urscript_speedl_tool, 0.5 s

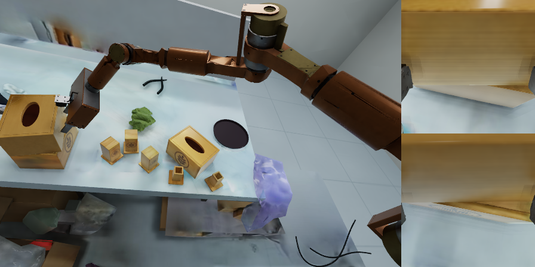R -289 506 411, -54 82 -16, -31 -2 95, 70. L -435 506 362, 73 65 24, 31 1 -95, 70. Base. Head -27 53. Camera 642, 19 74 65, 97 -25 0

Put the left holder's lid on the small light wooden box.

speedl(in_tool([-0.033, -0.016, -0.056, 0.02, 0.04, 0.00]), a=5) # right
rq_move(44) # right
speedl(in_tool([-0.015, 0.007, -0.058, -0.03, 0.03, 0.01]), a=5) # left
rq_move(44) # left
set_base([0.000, 0.000, 0.000])
set_head([0.00, 0.00])
